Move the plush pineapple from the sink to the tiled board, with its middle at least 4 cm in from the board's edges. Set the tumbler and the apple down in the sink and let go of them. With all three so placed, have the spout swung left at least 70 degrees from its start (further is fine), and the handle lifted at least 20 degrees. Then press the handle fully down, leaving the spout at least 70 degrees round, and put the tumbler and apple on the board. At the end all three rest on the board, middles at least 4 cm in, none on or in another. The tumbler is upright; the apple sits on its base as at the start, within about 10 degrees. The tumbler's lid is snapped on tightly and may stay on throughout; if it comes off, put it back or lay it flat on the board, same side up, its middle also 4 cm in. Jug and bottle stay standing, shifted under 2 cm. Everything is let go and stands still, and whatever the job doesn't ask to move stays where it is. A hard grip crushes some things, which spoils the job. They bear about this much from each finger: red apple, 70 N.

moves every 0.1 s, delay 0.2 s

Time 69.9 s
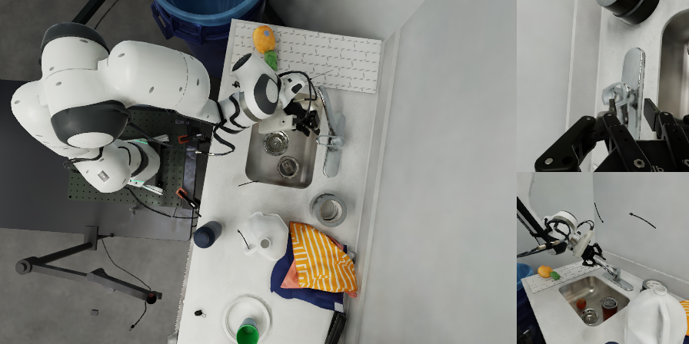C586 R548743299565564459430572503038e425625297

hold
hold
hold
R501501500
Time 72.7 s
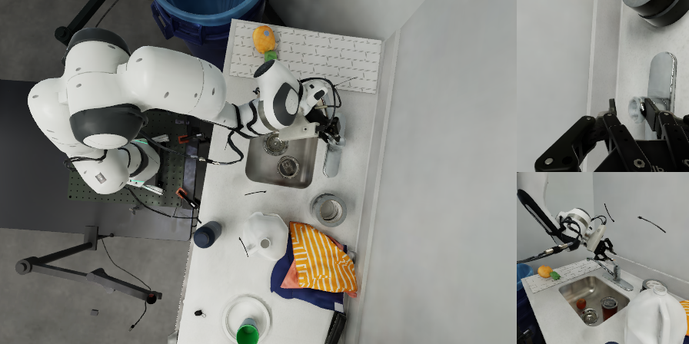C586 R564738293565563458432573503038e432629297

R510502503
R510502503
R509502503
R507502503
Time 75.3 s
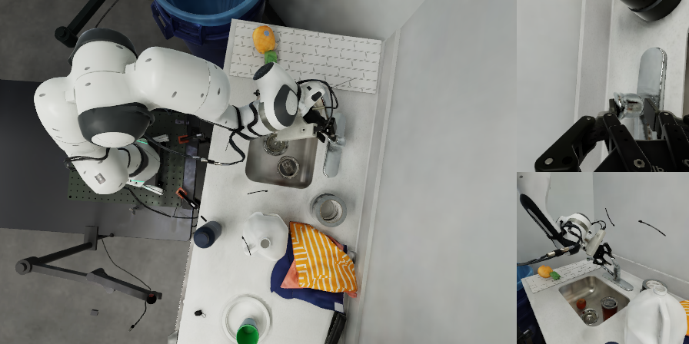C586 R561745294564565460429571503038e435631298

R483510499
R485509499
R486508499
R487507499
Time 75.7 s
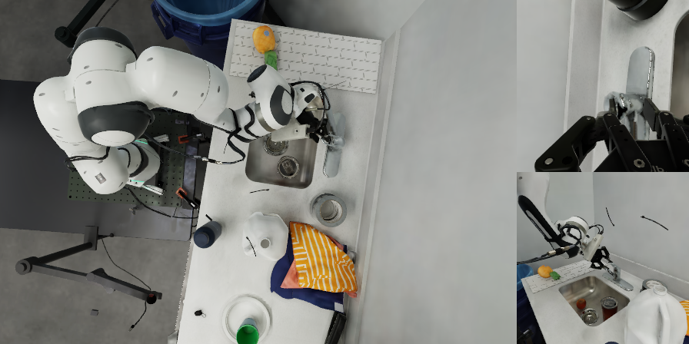C586 R557750294564566460429571503038e434631299

R487507499
R488507499
R488508499
R489507499
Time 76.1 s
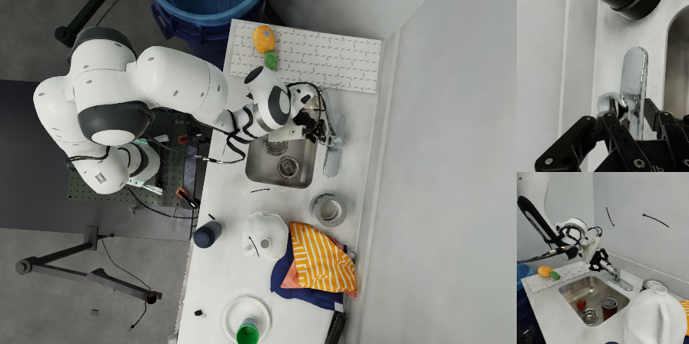C586 R555752294564566460429571503038e434631299

R491505499
R492504499
R492504499
R492504499
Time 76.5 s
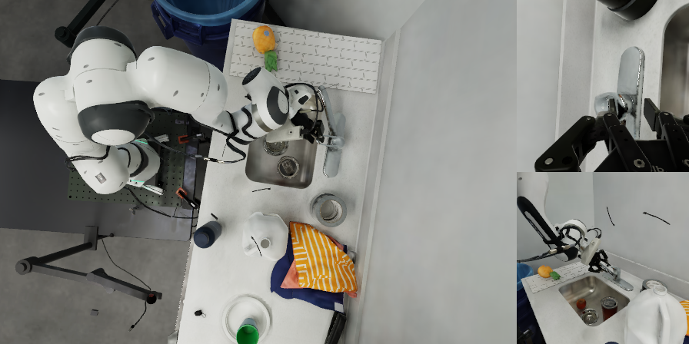C586 R553753294564566460429571504038e434631299

R492504499
R493504499
R493504500
R494504500
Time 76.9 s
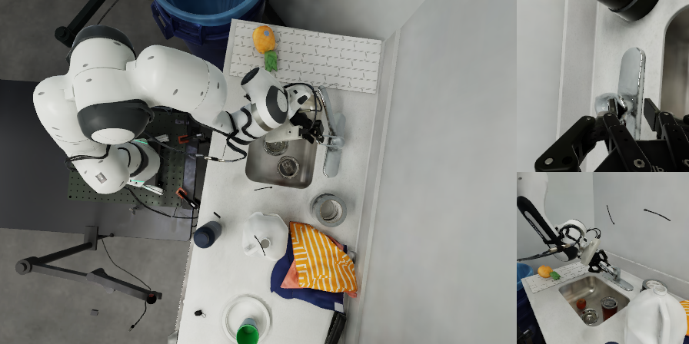C586 R553753294565564460431572503038e434631299

R494504500
R494504500
R494504500
R494504500
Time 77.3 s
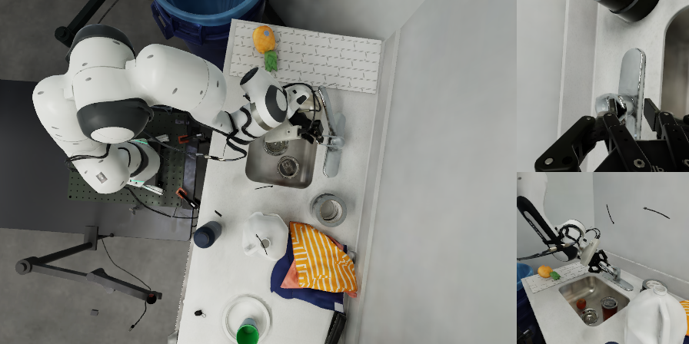C586 R553753294565564459431572503038e433631300

R494504500
R494504500
R494504500
R494504500
R494501501
R495498502
R492492504
R490486507
R485483509499499503500
R482480511498499504500
R478485509494498507506
R475490507491498510506
R475500501487497513511
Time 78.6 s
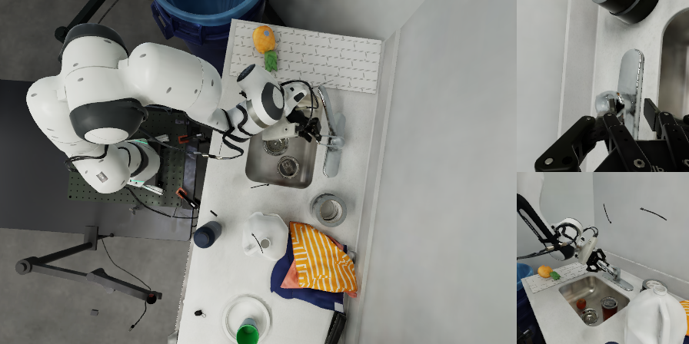C586 R550751296565564459430572501039e431629299

R478506495484497515506
R482513491482496517512
R484517489481496519507
R487522489480496519515
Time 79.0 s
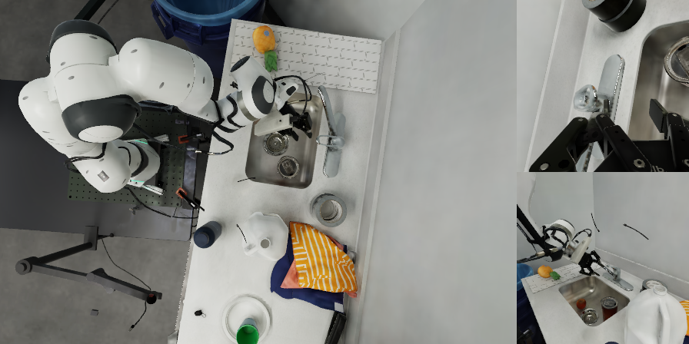C586 R540754297558566452422562490051e428628300

R488525489479496520509
R489527490479496520514
R490528492479496520507
R493528493480496519520
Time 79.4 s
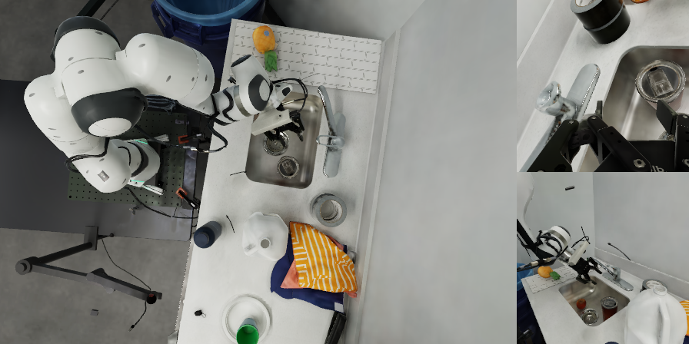C586 R532761292548565441413543476066e430630303

R496529494480496519515
R499531495482496517512
R501533496484497516500
R505535498488498512500
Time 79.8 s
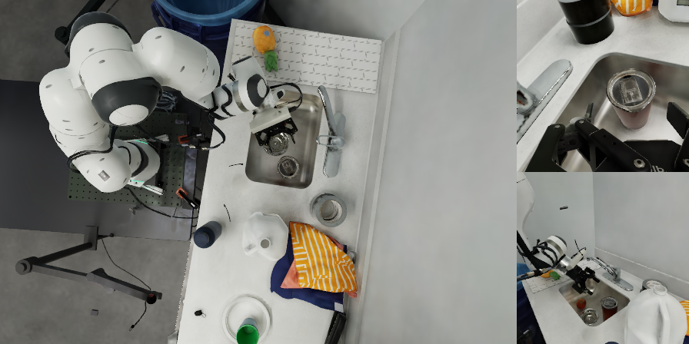C586 R524771289540559430409519464086e434636309

R509533499491499509500
R512528501494500507500
R514523502496501505500
R515518504498501503500
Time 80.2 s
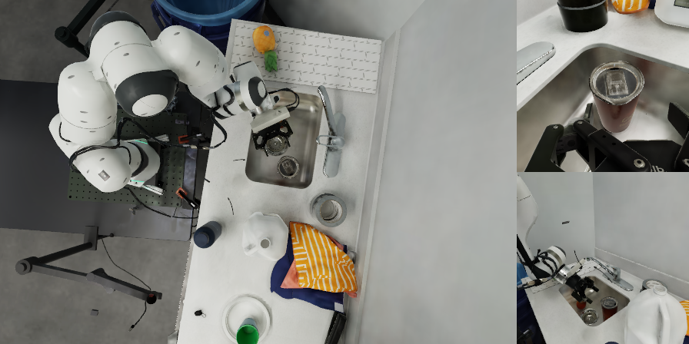C586 R521781286536554424409504460087e439643315

R515515504
R514513504
R513512504
R513512505
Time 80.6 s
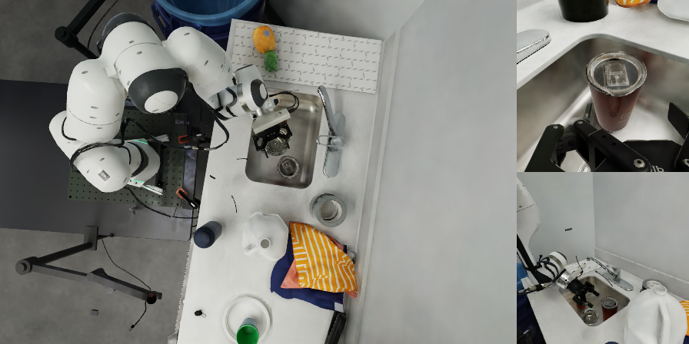C586 R521786285536552423409501459087e442649317

R513512505
R513513505
R513510505502502501500
R513508505502503500500
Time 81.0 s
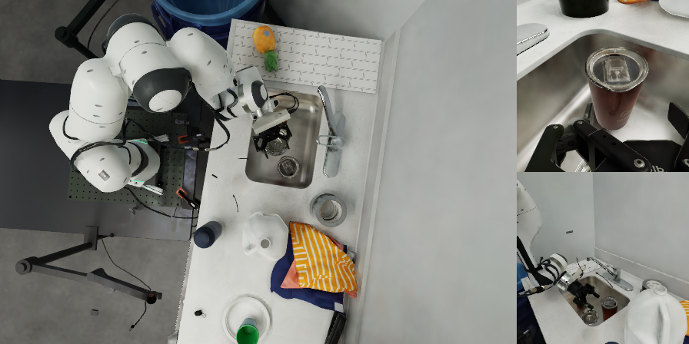C586 R521789285536552422409500458087e443651318

R513506506502503500500
R513505506503503500500
R512504505503503500500
R511504505503503500500
